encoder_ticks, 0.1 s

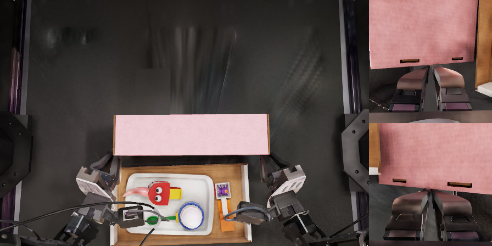R joints 39 16 42 -62 77 67, 5 -169 84, 84 32 -44, 46 2 89, 0. L joints -37 17 40 61 75 -67, 4 152 88, 85 -30 -43, -45 -1 -89, 0. Camera -10 5 717, 12 0 -99, 0 -100 0
2487,2231,2532,1342,2922,2810,0,1627,2240,2504,2744,2907,1283,0

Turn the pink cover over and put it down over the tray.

2468,2205,2523,1326,2908,2786,0,1642,2216,2499,2761,2887,1311,0
